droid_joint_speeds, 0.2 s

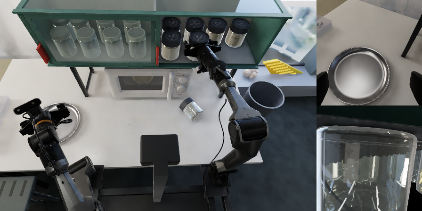R joints 7 91 -76 78 4 102, 501 -200 359, 96 20 -18, -21 98 0, 97. L joints 38 31 -44 0 50 0, 165 406 289, 71 45 -55, 55 -84 1, 98. Camera -197 -5 918, 54 -3 -84, -1 -100 2

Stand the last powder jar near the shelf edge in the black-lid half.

[0.01, -0.01, 0.01, -0.12, -0.01, 0.10, 0.01, 0.00, 0.00, 0.00, 0.00, 0.00, 0.00, 0.00]
